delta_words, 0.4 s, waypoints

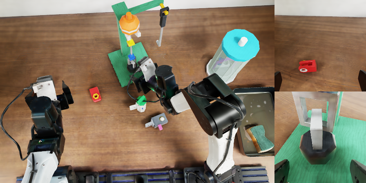R -5 841 414, -60 44 67, 75 0 66, 74. L -309 718 296, -32 37 87, 95 10 30, 92. Camera 890, -1 93 36, 100 1 0

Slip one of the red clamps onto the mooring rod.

R right 4 up 14 tipaway 1 L left 38 down 64 away 9 tipnear 4 ccw 1 tipright 5 open 1
